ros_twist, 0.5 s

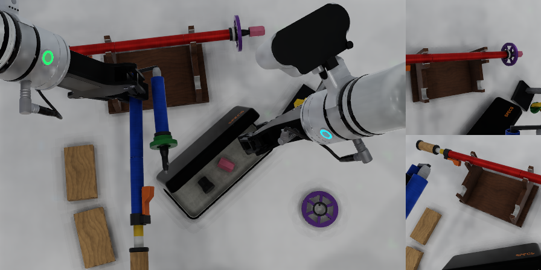R 343 -78 148, 17 41 -90, 42 -85 -31, 24. L 400 63 220, 0 -50 -86, -14 -86 50, 15. Camera 152 22 924, 25 -4 -97, -16 -99 0

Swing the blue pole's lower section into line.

right_twist: {linear: {x: 0.018, y: 0.039, z: 0.104}, angular: {x: 0.57, y: 0.33, z: -0.22}}
right_gripper: {position: 0.024}
left_twist: {linear: {x: 0.000, y: 0.000, z: 0.000}, angular: {x: 0.00, y: 0.00, z: 0.00}}
left_gripper: {position: 0.000}
